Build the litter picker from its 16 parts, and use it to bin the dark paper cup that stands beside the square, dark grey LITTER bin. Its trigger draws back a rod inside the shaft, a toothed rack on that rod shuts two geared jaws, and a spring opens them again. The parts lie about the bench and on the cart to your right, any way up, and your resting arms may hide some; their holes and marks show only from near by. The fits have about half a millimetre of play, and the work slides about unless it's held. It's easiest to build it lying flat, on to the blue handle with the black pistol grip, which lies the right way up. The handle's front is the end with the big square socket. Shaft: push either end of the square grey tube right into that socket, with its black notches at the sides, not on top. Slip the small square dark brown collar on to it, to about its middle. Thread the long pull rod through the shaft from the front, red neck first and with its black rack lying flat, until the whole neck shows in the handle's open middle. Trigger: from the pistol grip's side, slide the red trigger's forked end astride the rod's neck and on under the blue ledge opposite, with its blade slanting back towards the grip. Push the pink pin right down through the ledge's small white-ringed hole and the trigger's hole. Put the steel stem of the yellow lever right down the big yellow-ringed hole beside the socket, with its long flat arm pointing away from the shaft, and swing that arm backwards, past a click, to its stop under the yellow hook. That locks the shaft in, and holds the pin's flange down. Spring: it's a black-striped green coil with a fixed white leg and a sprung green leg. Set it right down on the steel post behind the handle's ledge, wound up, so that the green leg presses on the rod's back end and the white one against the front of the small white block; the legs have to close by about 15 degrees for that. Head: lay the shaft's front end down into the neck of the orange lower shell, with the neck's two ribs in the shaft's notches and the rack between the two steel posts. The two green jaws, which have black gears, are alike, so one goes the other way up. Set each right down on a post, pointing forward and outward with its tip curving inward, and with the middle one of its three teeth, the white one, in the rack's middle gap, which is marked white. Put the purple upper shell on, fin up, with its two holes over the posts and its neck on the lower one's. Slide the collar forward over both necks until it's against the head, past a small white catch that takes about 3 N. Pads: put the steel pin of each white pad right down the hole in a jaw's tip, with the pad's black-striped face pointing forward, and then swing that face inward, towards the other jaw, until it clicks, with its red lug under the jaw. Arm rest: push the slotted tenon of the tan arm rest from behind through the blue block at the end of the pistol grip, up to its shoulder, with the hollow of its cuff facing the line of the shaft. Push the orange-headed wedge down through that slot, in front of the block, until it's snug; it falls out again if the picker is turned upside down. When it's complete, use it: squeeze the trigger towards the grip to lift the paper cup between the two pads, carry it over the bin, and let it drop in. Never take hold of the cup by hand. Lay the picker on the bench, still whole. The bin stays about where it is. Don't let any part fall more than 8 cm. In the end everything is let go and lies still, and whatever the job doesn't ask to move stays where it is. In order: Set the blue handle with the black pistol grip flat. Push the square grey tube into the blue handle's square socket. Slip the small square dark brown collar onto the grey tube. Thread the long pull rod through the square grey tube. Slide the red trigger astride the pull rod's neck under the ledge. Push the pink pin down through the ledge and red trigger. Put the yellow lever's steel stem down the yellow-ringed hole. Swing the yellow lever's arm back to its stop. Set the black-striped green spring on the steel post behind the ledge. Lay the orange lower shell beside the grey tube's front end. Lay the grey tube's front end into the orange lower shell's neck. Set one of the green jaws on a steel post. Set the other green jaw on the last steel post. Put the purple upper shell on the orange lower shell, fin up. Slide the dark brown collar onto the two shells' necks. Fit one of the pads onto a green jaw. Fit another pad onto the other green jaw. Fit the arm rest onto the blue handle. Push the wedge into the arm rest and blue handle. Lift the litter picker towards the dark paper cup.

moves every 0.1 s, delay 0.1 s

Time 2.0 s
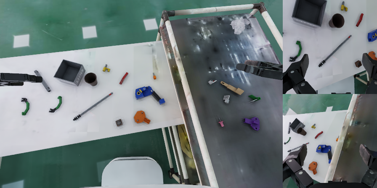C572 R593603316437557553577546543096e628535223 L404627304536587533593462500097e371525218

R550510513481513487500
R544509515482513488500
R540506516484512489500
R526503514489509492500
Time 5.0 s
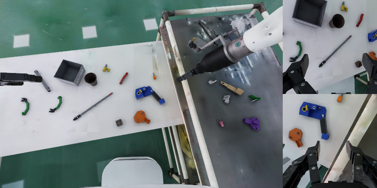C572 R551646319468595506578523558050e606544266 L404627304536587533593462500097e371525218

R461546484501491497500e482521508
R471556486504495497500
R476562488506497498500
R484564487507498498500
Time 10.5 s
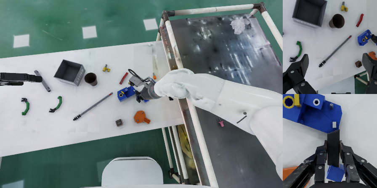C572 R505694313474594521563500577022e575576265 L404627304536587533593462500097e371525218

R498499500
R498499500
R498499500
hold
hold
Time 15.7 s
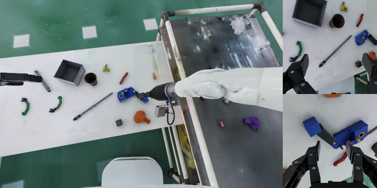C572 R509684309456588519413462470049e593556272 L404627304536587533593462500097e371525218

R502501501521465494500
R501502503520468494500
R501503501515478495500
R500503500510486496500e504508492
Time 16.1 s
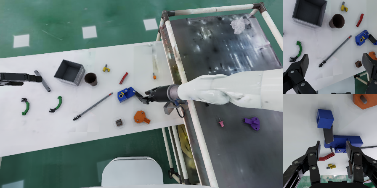C572 R510685309453586522436484425049e593555272 L404627304536587533593462500097e371525218

R500502498504493498500
R502502498
Re501502498
Re502503497
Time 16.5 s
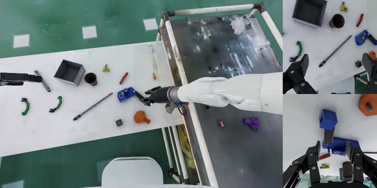C572 R510686309453586522443490419049e594556271 L404627304536587533593462500097e371525218

R501502499
R503502499
hold
hold
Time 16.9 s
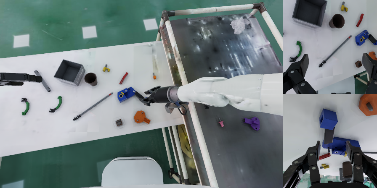C572 R511686309453586522442490419049e594557270 L404627304536587533593462500097e371525218

hold
hold
hold
hold
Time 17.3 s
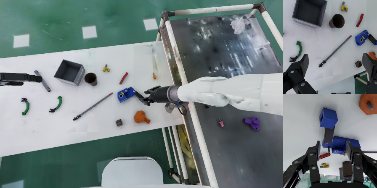C572 R510686309453585523443490419049e594558270 L404627304536587533593462500097e371525218

R499504501501501499500
R497508502502502498500
R495514500503502497494
R494519500503503496494
R491519500502502497495
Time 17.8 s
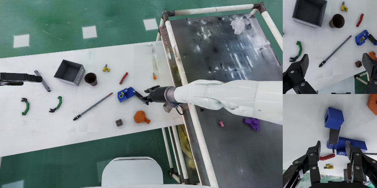C572 R510689312457586528439495421047e593564266 L404627304536587533593462500097e371525218

R490517499501500498500
R492510500
R492507501501500500500
R493506502
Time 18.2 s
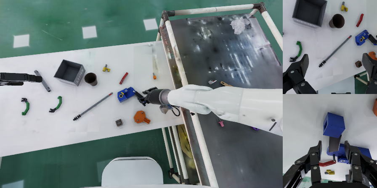C572 R508694313460587530438499422044e589570264 L404627304536587533593462500097e371525218

R493507500
R493506501501501500500
R494504499
R494505498
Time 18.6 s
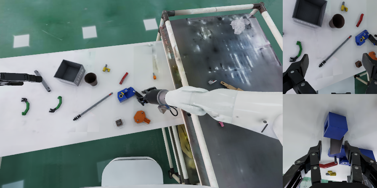C572 R507697314461586532437500422044e586573263 L404627304536587533593462500097e371525218

R495506501
R495504501
R495501498500499500460
R497500498500499500460
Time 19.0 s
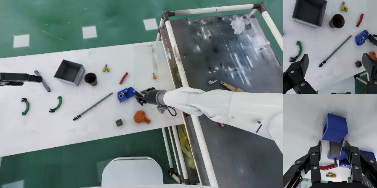C572 R506699315461586532437500423038e585574262 L404627304536587533593462500097e371525218

R497500498500500500468
R498500499500500500478
R498500499500500500478
R499500499500500500478
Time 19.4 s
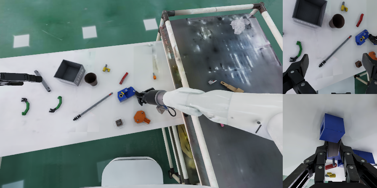C572 R506699314461586532437500422022e584574262 L404627304536587533593462500097e371525218

hold
hold
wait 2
R501493498497500499490 L498504501501503502500
R502486497494500497490 L496508502502507505500
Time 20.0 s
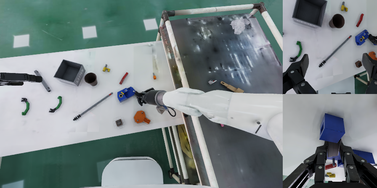C572 R505698313461587531437500422022e584573264 L404627304536587533593463499097e371525218

R504472498489500495490 L490517505505515511500
R503461499485500494490 L487524508507522515500
R500462504488500496490 L485530509507526517482
R498470507492500497490 L484531510507528519482
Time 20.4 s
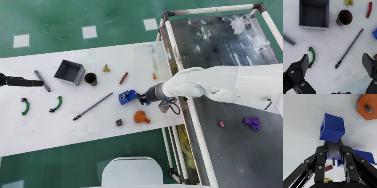C572 R508689309468594515437491423022e581561276 L399635306529590532594480473095e372529222

R500485504496500498490 L483531511506529520460
R499494504 L484531511505531520467
R499498503 L484531511504532519477
R500499502 L482532510503531519492
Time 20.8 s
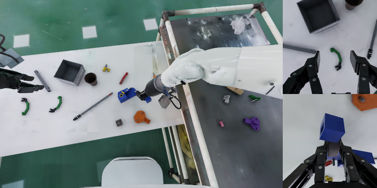C572 R508684310470595510437488423022e578554281 L393647310516594529575508434055e374536228

R500499502e502504497 L483531511502531519500
R500499502e502504497 L484531511501533519500
L483531512500534519500
L483532511499534519500
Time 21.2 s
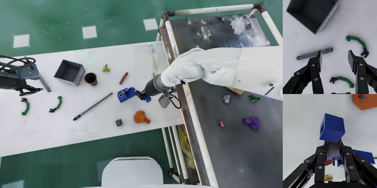C572 R508684310471595510437488423022e578555280 L385660313503596527531525408050e378543236

L484531511498535518500
L484531511497535518500
L483531511496535518500
L484531511495537518500
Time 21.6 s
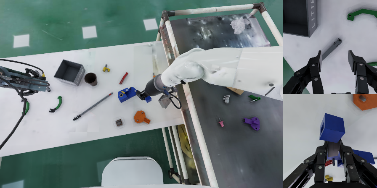C572 R508684310470595510437488423022e579555280 L378673317490596525475522406050e383550243

L485531511495535516500
L486532510494532515500
L490525508496523511500
L495518507498515507500
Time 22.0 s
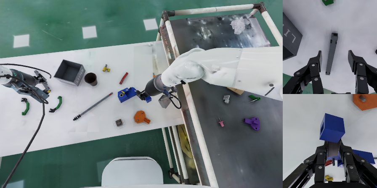C572 R508684310470595510437488423022e579555280 L371686320480595524430504428050e390556250

L497509503499507504500
L499503500
hold
hold
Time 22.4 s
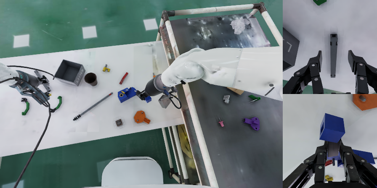C572 R508684310470595510437488423022e579555280 L370689322478594524424499435050e394559253

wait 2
L499503501500500500493
L499507502500500500493
L498512504500499499489
L499514505501499499493
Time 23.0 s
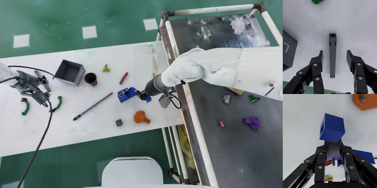C572 R508684310470595510437488423022e579555280 L369691322478594524423498436044e395560253

L500509505501499499495
L501508504
L500507504
L501507504
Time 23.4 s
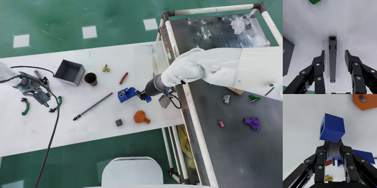C572 R508684310470595510437488423022e579555280 L368695323478595524423498436038e399562256

L501507504
L500504503
L501504503
L500505504
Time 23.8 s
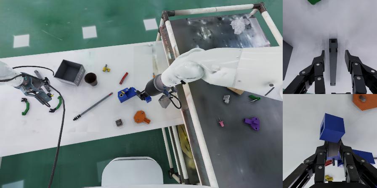C572 R508684310470595510437488423022e579555280 L368697323478595524423498436038e402564258

L500505503
L502502503501499500462
L502500503501499500462
L500500501500500500473
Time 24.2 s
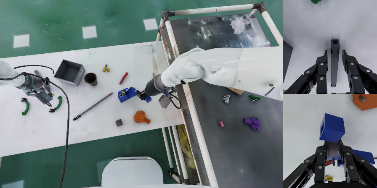C572 R508684310470595510437488423022e579555280 L369698324478594524424499435021e405565259

L497500499500500500485
L500500501500499500485
L500500501500500500485
hold
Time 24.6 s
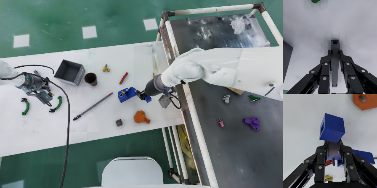C572 R508684310470595510437488423022e579555280 L368699324478594524424499435016e405565259

hold
hold
hold
L503494497500502499490
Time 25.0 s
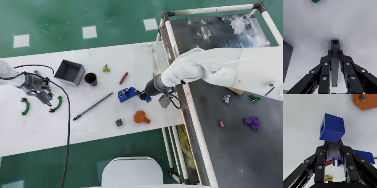C572 R508684310470595510437488423022e579555280 L368699325478594524424499435016e404565259

L507488495499504499490
L510475487496510499490
L516465484495513499490
L518457483496515498490
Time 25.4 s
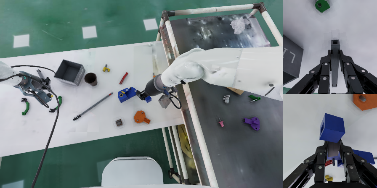C572 R508684310470595510437488423022e579555280 L374692322483596524418500442016e396560254

L519456481495517498490
L523457478495518498490
L529459478495520497490
L537468471495526495490
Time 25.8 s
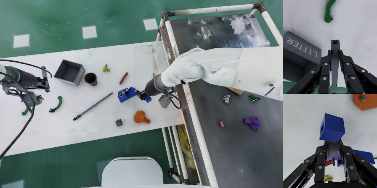C572 R508684310470595510437488423022e579555280 L385675315492597521406500465016e384548248

L542475468495529493490
L548486464495532492490
L550492466496533491490
L551501465498533491490
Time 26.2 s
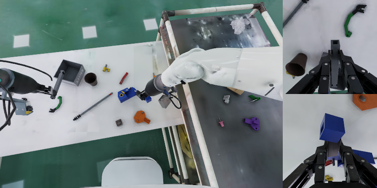C572 R508684310470595510437488423022e579555280 L403666303510599514401509510016e380542243

L549506466499533491490
Re501505497 L545513469500530492490
Re501505497 L542519474501526492490
L540523475502525492490
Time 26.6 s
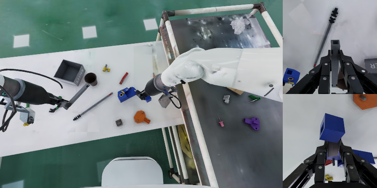C572 R508684310470595510437488423022e579556280 L422669290526596505418519553016e380544241

L538525476502524492490
L536523481502521493490
L536521485501519494490
L532513495501513495490
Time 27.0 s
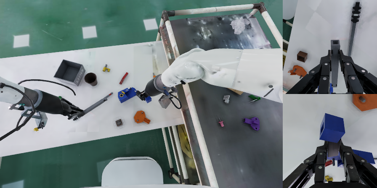C572 R508684310471595510437488423022e579556279 L436679282536593498442524578016e384552243

L529508501500507497490
L519504504
L513501505
L504501501
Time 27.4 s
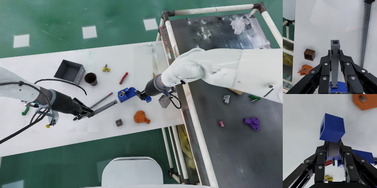C572 R508684310470595510437488423022e579556279 L446682283539592495451525583016e388556247

hold
L500501498
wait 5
L501500502
L502500504500500501490
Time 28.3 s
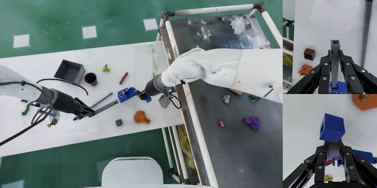C572 R508684310470595510437488423022e579556279 L447682283539592495451525583016e389557248

L503500505
L504500504
L503500503
L502501503
